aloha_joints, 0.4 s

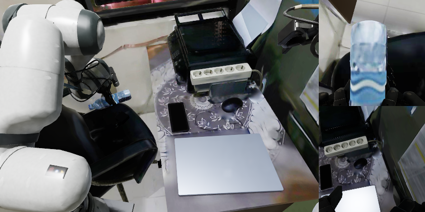R joints 8 -64 5 -162 -1 127 13, 351 -236 407, 50 1 -87, -1 -100 -2, 89. L joints 2 54 12 -103 -53 155 116, 609 460 -104, 16 -15 -98, -85 -52 -6, 56. Camera -101 -4 712, 64 18 -75, 17 -98 -9
[0.036, 0.935, 0.217, -1.804, -0.925, 2.707, 2.024, 0.63, 0.145, -1.109, 0.086, -2.819, -0.014, 2.224, 0.221, 1.00]

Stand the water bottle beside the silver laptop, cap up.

[-0.171, 0.657, 0.386, -2.055, -0.779, 2.515, 1.543, 0.40, 0.145, -1.109, 0.086, -2.819, -0.014, 2.224, 0.221, 1.00]
